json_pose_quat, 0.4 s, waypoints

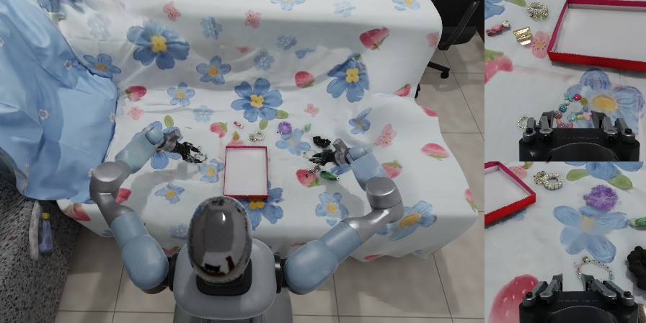R 623 -388 56, 40 48 -78, 77 -64 0, 29. L 623 180 52, 12 -60 -79, -98 -20 0, 57. Camera -137 -48 1365, 49 1 -87, 1 -100 0
{"right": {"position": [0.623, -0.388, 0.056], "rotation": [0.140, -0.855, -0.399, -0.300], "gripper": 0.029}, "left": {"position": [0.623, 0.180, 0.052], "rotation": [0.204, 0.733, -0.598, 0.251], "gripper": 0.057}}

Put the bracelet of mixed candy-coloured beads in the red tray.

{"right": {"rotation": [0.142, -0.854, -0.400, -0.301], "gripper": 0.031}, "left": {"position": [0.625, 0.176, 0.068], "rotation": [0.204, 0.728, -0.601, 0.258], "gripper": 0.018}}
